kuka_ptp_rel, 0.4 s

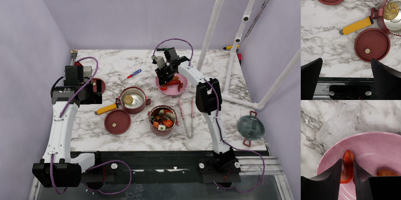R joints 22 143 126 -47 -21 -18, 490 -39 24, 22 48 -85, 74 -65 -18, 22. L joints -1 67 73 -62 -1 0, 259 310 225, 57 1 -82, 2 -100 0, 86. Camera -169 51 972, 49 -2 -87, -1 -100 1

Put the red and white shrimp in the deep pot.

R: PTP_REL {A1 -0.01, A2 -0.15, A3 -0.18, A4 0.01, A5 0.00, A6 -0.01}
R: GRIP(14.9)
